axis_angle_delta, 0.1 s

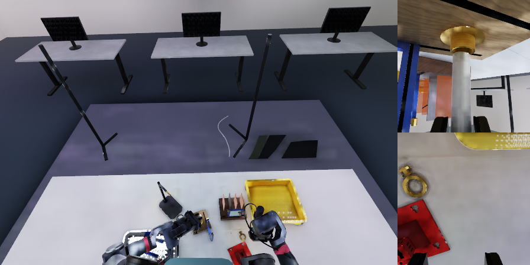R 230 -325 126, -2 -5 -100, 3 -100 5, 45. L 351 17 105, 55 -61 -57, 74 67 0, 17. Camera -84 -27 1337, 69 3 -73, 1 -100 -3

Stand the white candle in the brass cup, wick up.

left position: -0.1 0.1 0.0; rotation: 0.45 0.80 0.40 0.2; gripper: 0.0
